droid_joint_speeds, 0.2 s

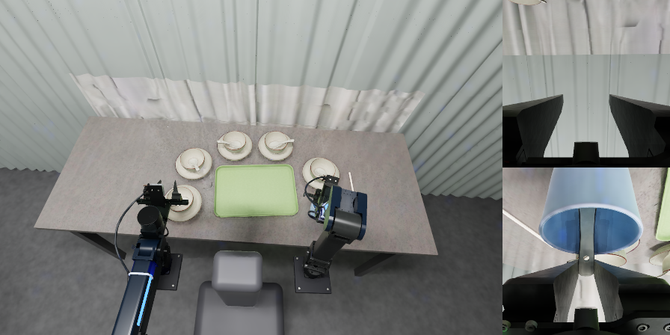R joints -15 91 16 32 3 2, 302 -347 123, 66 -24 -71, 32 95 -1, 16. L joints 0 4 0 -1 -2 0, 247 256 290, 99 0 -13, 0 100 1, 51. Camera -196 -45 1143, 52 1 -85, 3 -100 1

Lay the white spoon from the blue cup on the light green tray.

[0.01, -0.63, 0.18, -0.80, 0.01, 0.01, 1.00, -0.26, 0.99, 0.21, 0.43, -0.32, -0.39, 0.57]
